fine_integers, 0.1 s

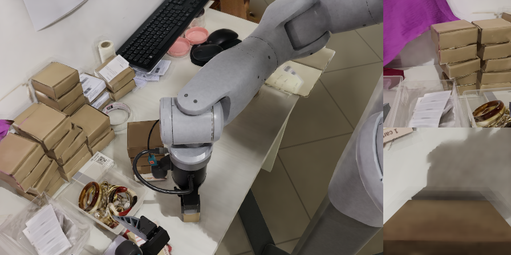R 297 146 56, 0 1 -100, 55 -84 -1, 73. L 348 348 187, 94 -17 -30, -17 -98 0, 83. Camera 107 471 762, 31 -54 -78, -87 -50 0
29736,14588,5626,-30016,-8933,-37,7264,34805,34788,18741,24420,-2113,17949,8260

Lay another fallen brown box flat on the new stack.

30103,14311,8935,-29778,-8852,-941,6182,34804,34785,18741,24422,-2110,17959,8260
